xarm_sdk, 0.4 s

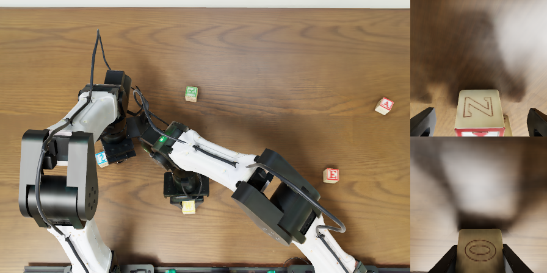R 174 76 23, -41 -2 -91, 3 -100 1, 30. L 315 266 23, -11 19 -98, -91 -42 2, 70. Camera 38 36 920, 33 0 -95, 0 -100 0
right.set_servo_cartesian([174.3, 75.6, 22.9, 179.2, 24.1, 1.5])
right.set_gripper_position(287)
left.set_servo_cartesian([315.0, 266.3, 22.8, 178.6, 12.4, -65.6])
left.set_gripper_position(669)

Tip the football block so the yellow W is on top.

right.set_servo_cartesian([173.8, 74.0, 22.5, 179.2, 24.3, 1.5])
right.set_gripper_position(662)
left.set_servo_cartesian([314.2, 267.0, 22.3, 178.9, 12.2, -65.4])
left.set_gripper_position(288)
